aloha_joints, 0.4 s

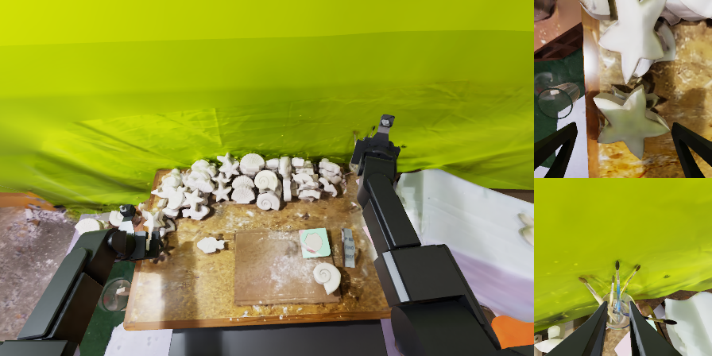R joints -12 4 8 -74 -2 -25 25, 639 -271 196, 83 -32 -46, -31 -94 10, 22. L joints -10 -24 2 79 30 -2 -62, 377 371 54, 16 -7 -99, 11 -99 9, 92. Torso joints 180. Base. Camera 218 24 727, 50 1 -87, 0 -100 -1
[-0.181, -0.424, 0.039, 1.379, 0.531, -0.034, -1.085, 0.92, -0.207, 0.072, 0.135, -1.293, -0.030, -0.434, 0.431, 0.22, 0.180, 0.000, 0.000, 0.000]

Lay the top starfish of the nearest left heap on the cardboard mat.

[-0.176, -0.423, 0.036, 1.363, 0.529, -0.038, -1.076, 0.92, -0.225, 0.072, 0.130, -1.244, -0.040, -0.427, 0.411, 0.21, 0.180, 0.000, 0.000, 0.000]
